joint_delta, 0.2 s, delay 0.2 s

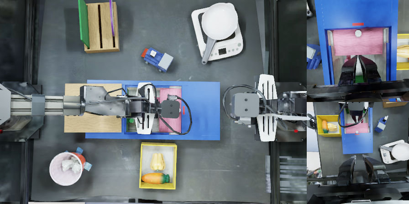R joints -3 -40 39 2 63 0, 2 -219 218, 0 45 -89, 100 -2 -1, 21. L joints 1 17 15 0 33 2, 6 -18 62, 0 -43 -90, -100 2 0, 0. Camera -17 -1 848, 6 -1 -100, 0 -100 1

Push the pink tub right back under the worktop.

R500500500500500500499 L499524453500515499500
